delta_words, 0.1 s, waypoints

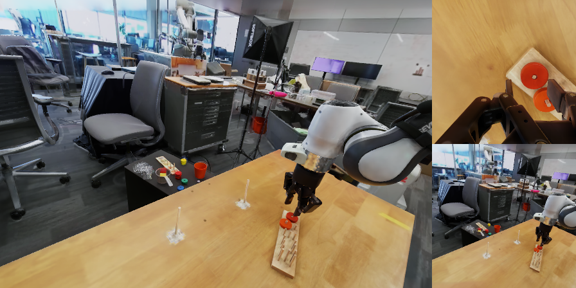R 300 413 442, 0 100 4, 25 4 -97, 46. Camera 466, 6 44 90, 99 -12 0

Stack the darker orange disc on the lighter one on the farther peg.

R right 6 up 3 near 8 tipnear 2 ccw 1 tipright 1 close 1
